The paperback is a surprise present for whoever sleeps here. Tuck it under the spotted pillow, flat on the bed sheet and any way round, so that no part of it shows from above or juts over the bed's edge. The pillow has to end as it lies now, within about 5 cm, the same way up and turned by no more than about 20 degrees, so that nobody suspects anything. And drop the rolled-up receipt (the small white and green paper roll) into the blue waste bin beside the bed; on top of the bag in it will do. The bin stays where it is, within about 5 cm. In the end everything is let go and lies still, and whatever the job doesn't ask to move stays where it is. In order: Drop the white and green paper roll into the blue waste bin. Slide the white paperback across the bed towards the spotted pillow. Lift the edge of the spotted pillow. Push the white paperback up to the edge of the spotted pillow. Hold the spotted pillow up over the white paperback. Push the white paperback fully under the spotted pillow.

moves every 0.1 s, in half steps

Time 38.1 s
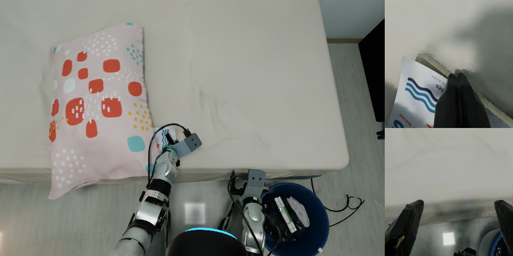C573 R546712280505560580599506490077e534677199 L485725311511581558549546426000e471666246

L443524482491482507500
L446526480491486509500
L450524479491488509500
L452526479491488509500
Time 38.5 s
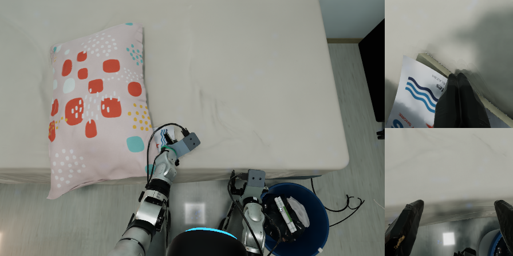C573 R546712280505560580599506490077e534677199 L484725311511580559551546428000e471666246

L452526479489488510500
L454526478489488510500
L454526478489488510500
L454526478489488510500
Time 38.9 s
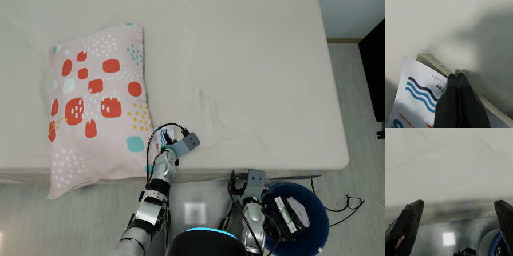C573 R546712280505560580599506490077e534677199 L483725311511580558551546428000e471666246

L454526478489488510500
L454526478491488509500
L454526478491488509500
L454524478491490509500
L454526478489490510500
L454526478489490510500
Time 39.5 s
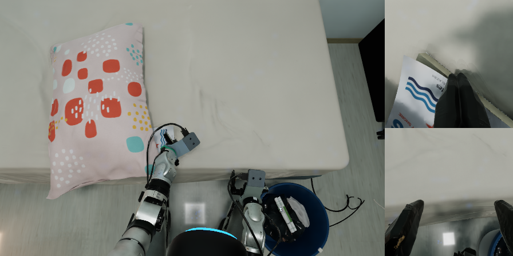C573 R546712280505560580599506490077e534677199 L483725311510580559552546428000e471666246

L456526478489490510500
L461522480491490509500
L461522480491490507500
L461522480491490507500
L462524477489490508500
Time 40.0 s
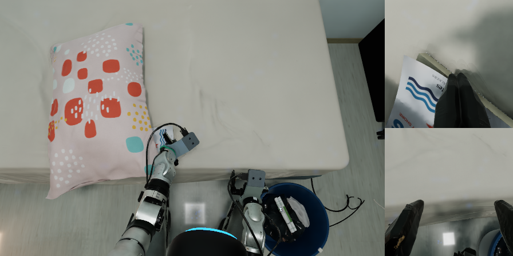C573 R546712280505560580599506490077e534677199 L483725311510580559552546428000e471666246

L462524477489490508500
L463524479489490508500
L463524479489490508500
L465524479491490507500
L465522479491492507500
L465522479491492507500
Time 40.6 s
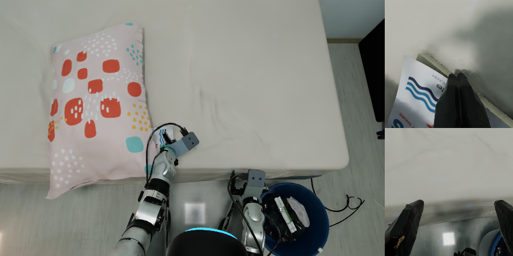C573 R546712280505560580599506490077e534677199 L482725311510580559552546428000e471666246

L465524479491492507500
L500500500500500500500
hold
hold
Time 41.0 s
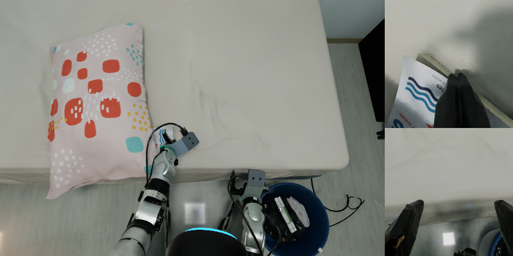C573 R546712280505560580599506490077e534677199 L482725311510581559552546428000e471666246

L496502499
L512502488499498510500
L526500482499498518500
L526498482499498520500
L524498484503494520500
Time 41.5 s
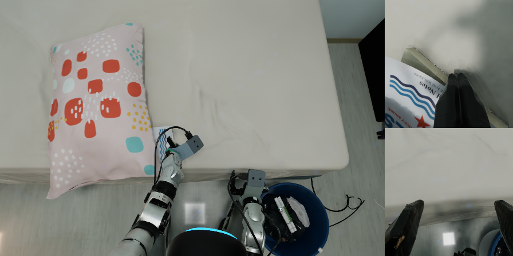C573 R546712280505560580599506490077e534677199 L484726308501583556551548429000e474666245

L519496489507488517500
L516498487506486515500
L513500490506488511500
L509500493506490511500
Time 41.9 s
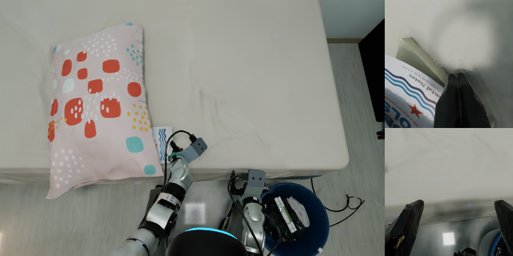C573 R546712280505560580599506490077e534677199 L484727305486580558552556435000e479665245

L511502492505490507500
L510504488503488508500
L512506486503490506500
L510506488500494502500
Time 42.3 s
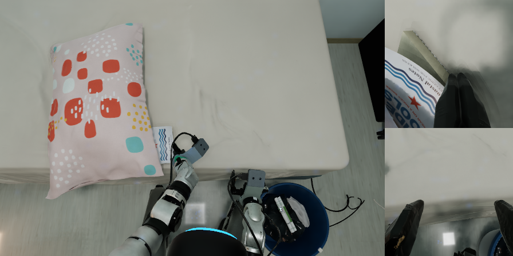C573 R546712280505560580599506490077e534677199 L484727303477578559553561441000e482662247

L513504492
L516502496
L514502498
L514502498
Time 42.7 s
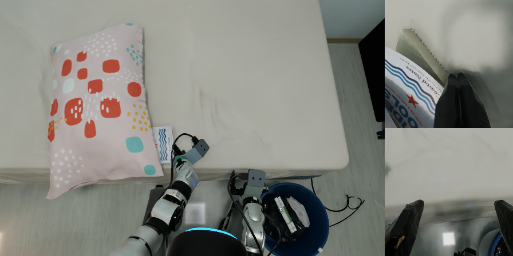C573 R546712280505560580599506490077e534677199 L484727303476577559554561442000e483661247

L516502496
L512502496
L510500499
L508500499
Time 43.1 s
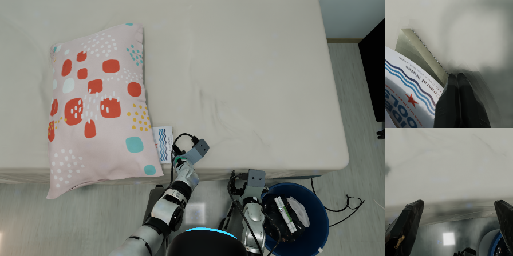C573 R546712280505560580599506490077e534677199 L484727303476578558554560442000e483661247

L506500499
L506500499
L504502499
hold
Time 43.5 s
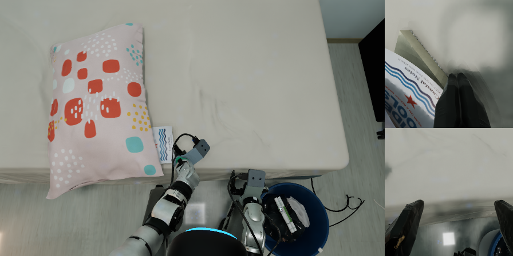C573 R546712280505560580599506490077e534677199 L485727303477578559554561441000e483661247

hold
hold
hold
L488504500500496498500
L474510500500492498500
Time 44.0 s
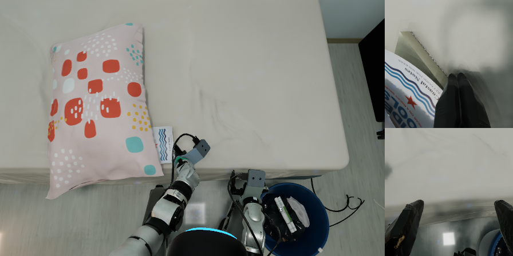C573 R546712280505560580599506490077e534677199 L485727303477577559554561441000e483661247

L457508498502486498500
L441510495502482500500
L430508492500480500500
L416508490499478506500
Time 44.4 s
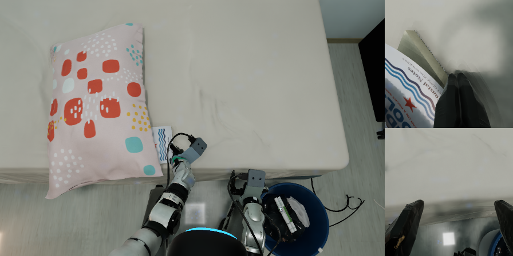C573 R546712280505560580599506490077e534677199 L484727304480577561560559446000e481664245

L403508490499476510500
L405510488498476512500
L417510486498480510500
L435510485495484509500
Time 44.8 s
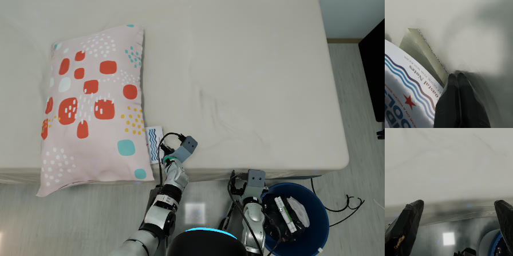C573 R546712280505560580599506490077e534677199 L475727305475575561564560452000e477666243

L441510484495484507500
L439510485495484509500
L435510483495484509500
L435510483495484509500
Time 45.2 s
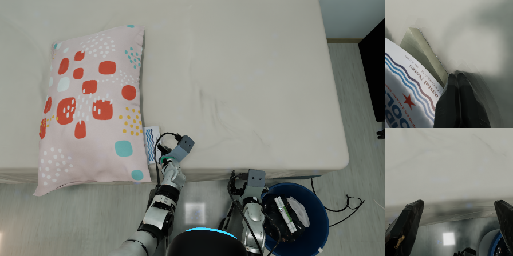C573 R546712280505560580599506490077e534677199 L472727305475575561565560454000e476667243

L437510483495484509500
L437510483495484509500
L445510484495486509500
L449510483495486509500
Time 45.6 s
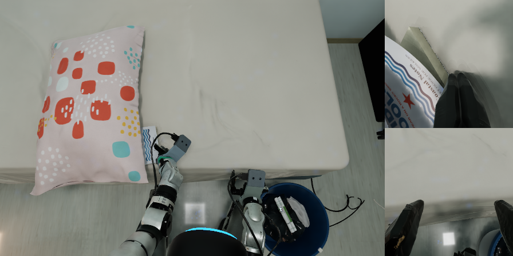C573 R546712280505560580599506490077e534677199 L470727305473574561567560456000e475667242

L453510483493488509500
L455510482494488511500
L455510482494490511500
L455510482494490511500
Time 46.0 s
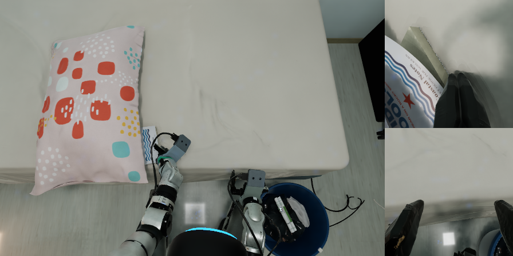C573 R546712280505560580599506490077e534677199 L469727305473574561567560457000e475667242

L457510482493490509500
L457510482493490509500
L455510482493490509500
L455510482493490509500
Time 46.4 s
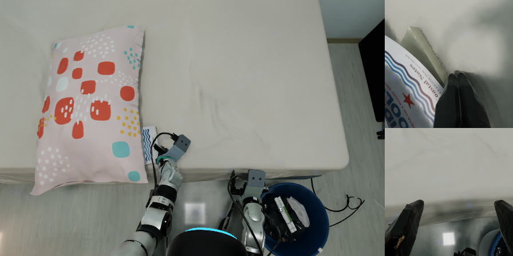C573 R546712280505560580599506490077e534677199 L469727305473574561567560457000e475667242

L457510482493490509500
L457510482494490511500
L455510482494490511500
L457510482494490511500
L500500500500500500500
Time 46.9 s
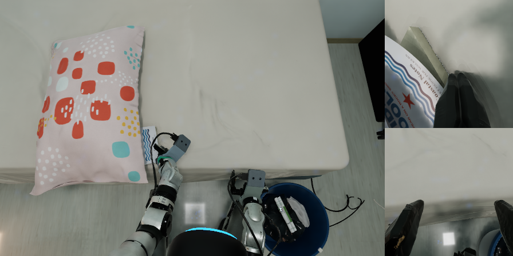C573 R546712280505560580599506490077e534677199 L469727305473574561567560457000e475667242

hold
hold
L494500499
Re502500500 L493502497e496500501
L498486500500514502500
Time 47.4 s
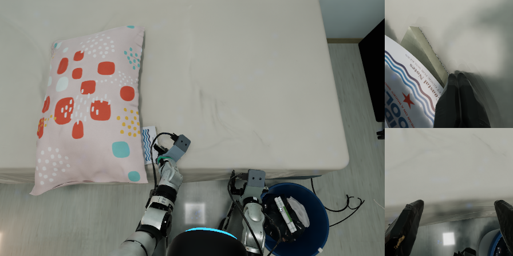C573 R546712280505560580599505489077e534677199 L469727305474575561567560456000e474668241

L504472501501530504500
L509458505503542506500
L512446514507546507500
R477490505506482485500 L509422517515540506500
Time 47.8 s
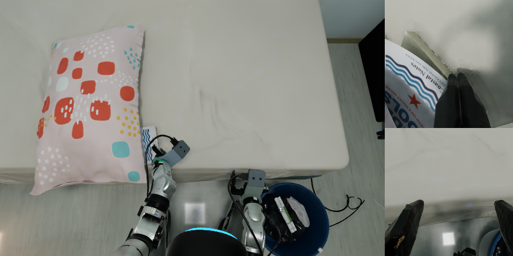C573 R546712280505560580599505490077e535677199 L469724302486577563556558441000e468672234

R451482513511466468500 L506408511521534505500
R432474518518454455500 L493384497529522502500
R424472521520450455500 L480368489535514501500
R424474519517450453500 L473356482538508500500
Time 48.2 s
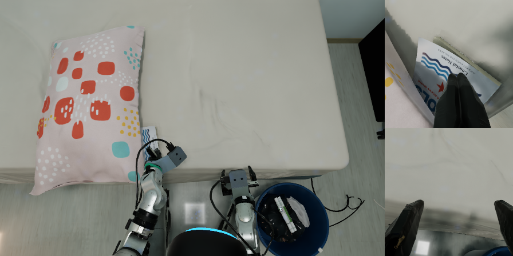C573 R537708282498553585598484512077e538676198 L468711300495571570549563440000e461674225

R424474519517450453500 L469352482540506500500
R423476515519450453500 L460368474538504500500
R425480511519452453500 L449386467536502501500
R424484505519452453500 L429420458523490503500
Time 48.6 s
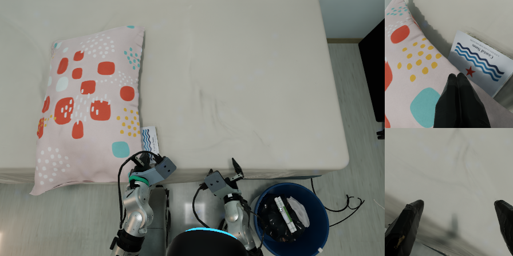C573 R524704286486545588582456536077e543676201 L462692293498558582547573450000e453673214

R423488501522452454500 L418442452509478503500
R422494491526450456500 L403470444499470504500
R419498486530450457500 L389486436495466509500
R418502478530450459500 L381496433496466511500
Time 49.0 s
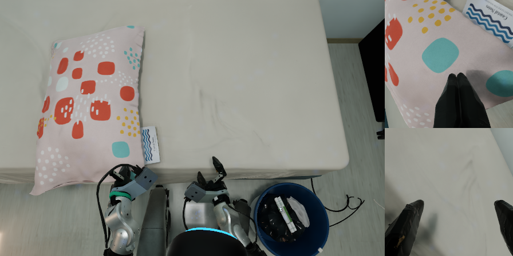C573 R509702284469537587550429549077e547676205 L445688280483560578554572456000e449669203

R418506476533452461500 L385498434495468509500
R417508472533452461500 L385496434495470509500
R417510470532450459500 L385496434495470509500
R416510468530450459500 L383498432496470511500
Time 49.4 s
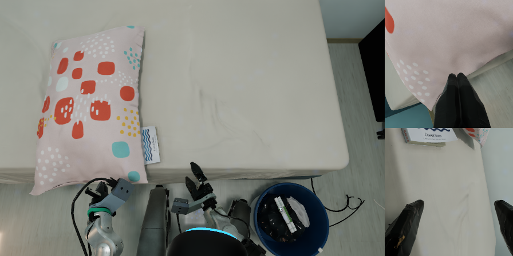C573 R495703280451531582518412544077e547676209 L427691268469565570560570461000e447663193

R416510468530450459500 L383500430494468511500
R408510463529454465500 L418496453497478509500
R399508456528454472500 L452490479501488508500
R387506450527456478500 L477488495503496508500
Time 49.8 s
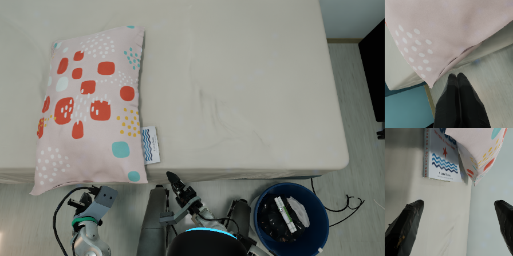C573 R478704273435528570490405529077e544676215 L417692261461566564563570466000e447660189

R383506447528458482500 L481488497501498508500
R422504463519472489500 L483488496501498506500
R467504483509488493500 L483488496501498506500
L488490498
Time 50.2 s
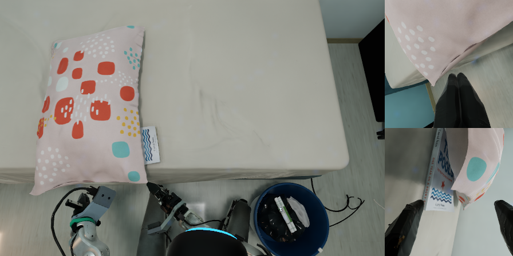C573 R466705267426527562480404518077e538677217 L415691260459566564562571467000e447660189

L494492499
R499496504 L496496501
R499496504
R498496502
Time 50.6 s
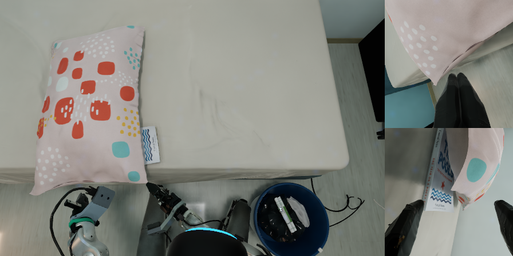C573 R466705267426527562480404518077e538677217 L415690260459565564561572467000e447660189

R501498504
hold
hold
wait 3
R476498518
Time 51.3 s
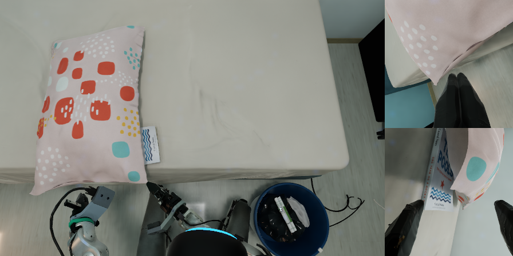C573 R466705267427527563480404517077e538677217 L415691260459565564561572467000e447660189

R453498537
R460502530
R466512529
R461512536
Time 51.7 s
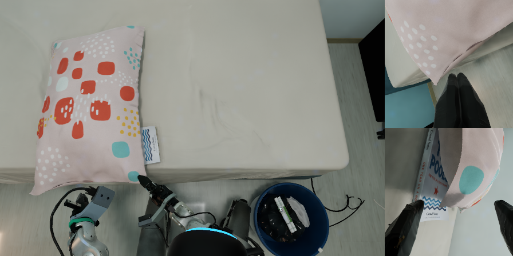C573 R457704274426525563480403516077e529675223 L415691260459565564561572467000e447660189

R455500537
R472504528
R492496513498500500500
R497480505501500504500
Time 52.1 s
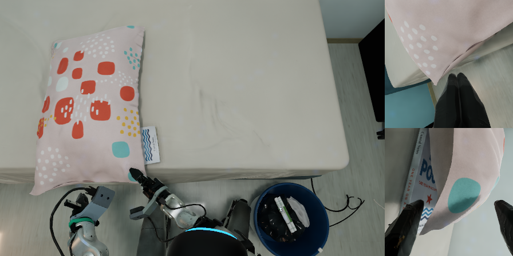C573 R452703278427526563479403516077e523672227 L415691260459565564561572467000e447660189

R505460505
R503440508503500506500
R513426520505498507500
R516418526505496509500
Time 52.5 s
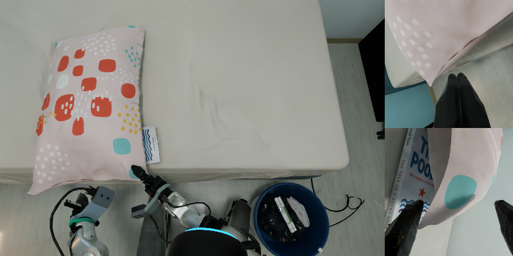C573 R456697281427527563479404517077e528673228 L415691260459565564561572467000e447660189

R526418537505494509500
R528416540504494512500
R531418546503494510500
R532418550503494510500
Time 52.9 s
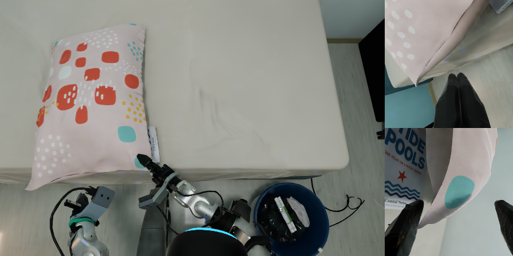C573 R461688287425525561480403515077e535671232 L415691260459565564561572467000e447660189

R530420552503492508500
R532420554503492508500
R534420554503492508500
R535420556501494508500
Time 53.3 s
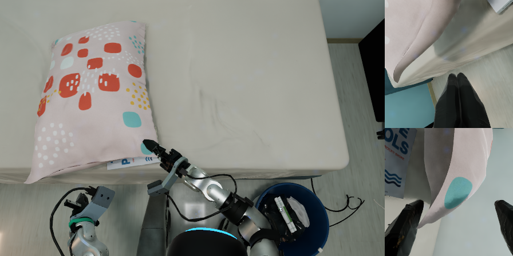C573 R468677296422525557479403513078e540666240 L415691260459565564561572467000e447660189

R522442537501496508500
R511464523501500508500
R506478511501502506500
R506478511503502506500
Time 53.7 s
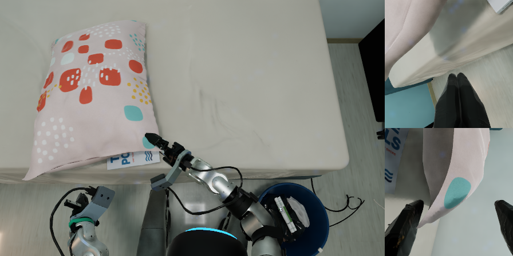C573 R469673299421524556480403514078e541664242 L415691260459565564561572467000e447660189

R506478511503502506500
R503478510505502505500
R503482508
R501486506
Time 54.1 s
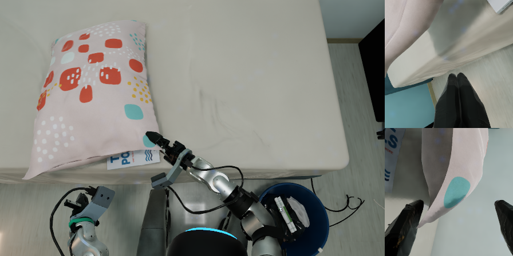C573 R470672299421523556481403514078e542663242 L415691260459565564561572467000e447660189

R501488504
R500492502
hold
hold
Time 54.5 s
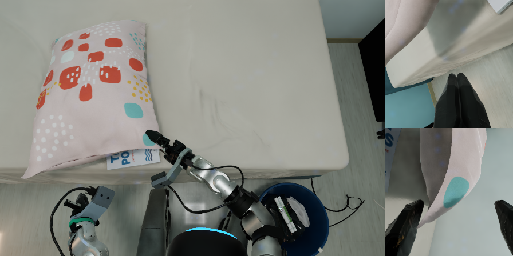C573 R470671300421522557482402513078e542663243 L415691260459565564561572467000e447660189

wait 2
R513496518 L535530515499514504500
R528490536500498500500 L569560530495530509500
R540490549 L595584541492542511500
R544494550 L601590544490546512500
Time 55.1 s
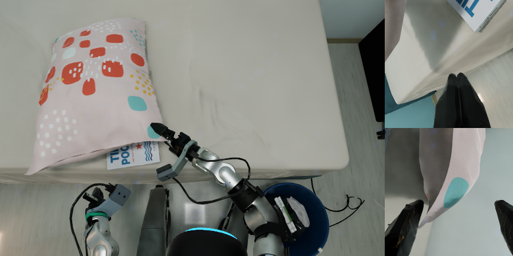C573 R474668306420521556482402511078e543659246 L425700266467564569552573456000e448663192

R544494550496498501500 L605588541490546512500
R546494552 L607586539490546512500
R532498536 L613572540487548510500
R519504517 L619562541485548508500
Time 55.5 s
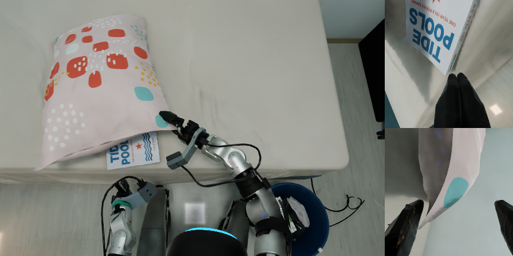C573 R480667313419522555482402511078e543653250 L443713274482567572534573441000e450667199

R509506505 L626544542485548508500
R505502503 L629536539485548508500
R505500503 L629530539485546506500
R505500503 L629528539483546507500
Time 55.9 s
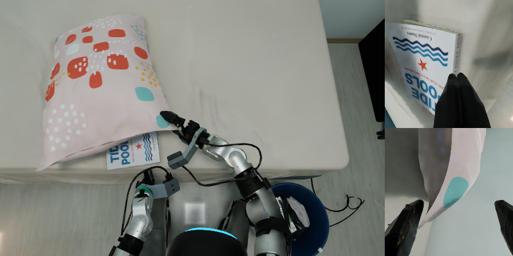C573 R480667313419522555482402512078e543653250 L461718282496571570515570430000e452671209

R505500503 L600530546485522506500
R502500502 L570532550489498506500
R502500502 L529536556490470503500
L501536561493456505500
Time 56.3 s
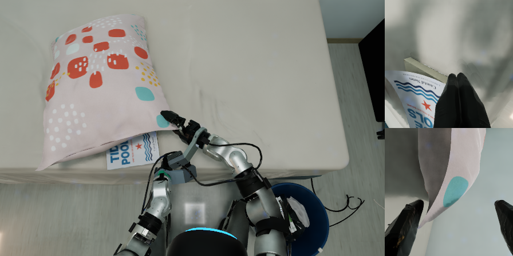C573 R480667313419522555482402512078e543653250 L475723295495575566514566426000e463674225

L481534551495450505500
L477534536494450503500
L468526515498462502500
L460518504501474504500
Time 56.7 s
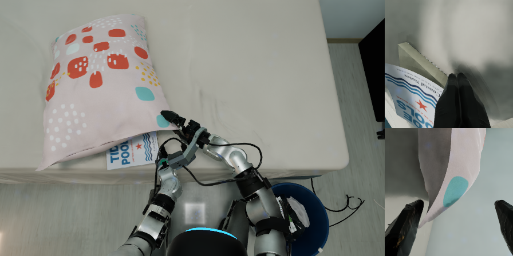C573 R480667313419522555482402512078e543653250 L470727301476575561532566432000e472671236

L456506501507486505500
L451504499507488507500
L443502498509490509500
L443502496509490509500
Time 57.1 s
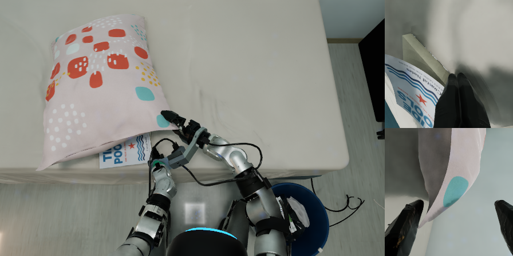C573 R480667313419522555482402512078e543653250 L462727302470571564534571438000e470671237

L443502496509492509500
L445502498509492507500
L467502499505494503500
L488504498
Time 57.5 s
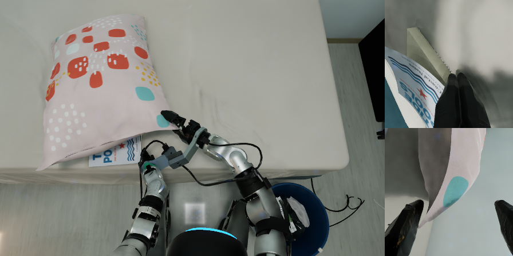C573 R480667313419522555482402512078e543653250 L452727302463565567534576445000e467671236

L502504498
L504504497
L504504497
L506504497
